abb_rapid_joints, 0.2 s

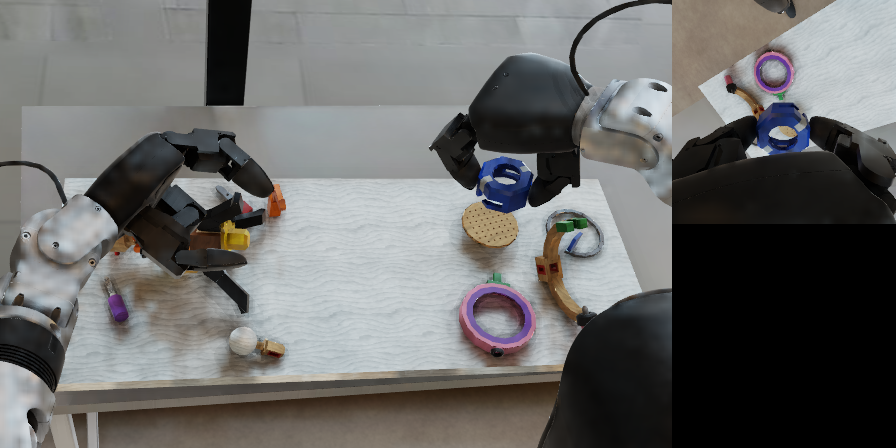R joints -78 -51 54 4 -14 -6 41, 337 -61 233, -5 -16 -99, 44 88 -17, 43, tips -22 73 125, -21 124 117, -53 60 56. L joints -33 79 -45 8 -64 -17 -23, 294 160 230, -23 -93 -30, 92 -31 25, 54, tips 5 50 129, 5 113 133, 42 40 58. Camera -135 202 780, 61 -16 -78, -8 -99 14
T_ROB_R: MoveAbsJ [-77.8,-50.5,54.1,4.2,-14.4,-6.4,40.5], vmax, fine, tool0;
T_ROB_R: g_MoveTo 43.1;
T_ROB_R: Set_thumb [-22.2,72.8,125.2];
T_ROB_R: Set_index [-21.0,123.8,117.2];
T_ROB_R: Set_middle [-53.4,59.9,56.4];
T_ROB_L: MoveAbsJ [-32.6,79.4,-45.4,8.2,-64.1,-17.1,-23.0], vmax, fine, tool0;
T_ROB_L: g_MoveTo 53.6;
T_ROB_L: Set_thumb [5.2,50.3,129.2];
T_ROB_L: Set_index [5.4,113.2,133.4];
T_ROB_L: Set_middle [42.3,40.4,58.4];

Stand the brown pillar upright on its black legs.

T_ROB_R: MoveAbsJ [-73.2,-46.2,56.6,11.4,-20.0,-8.8,30.5], vmax, fine, tool0;
T_ROB_R: g_MoveTo 0.0;
T_ROB_R: Set_thumb [-22.2,72.7,125.2];
T_ROB_R: Set_index [-21.0,123.9,117.2];
T_ROB_R: Set_middle [-53.3,59.9,56.4];
T_ROB_L: MoveAbsJ [-32.2,79.9,-44.6,8.9,-63.9,-19.7,-24.1], vmax, fine, tool0;
T_ROB_L: g_MoveTo 59.1;
T_ROB_L: Set_thumb [5.0,51.0,129.2];
T_ROB_L: Set_index [5.2,112.5,133.3];
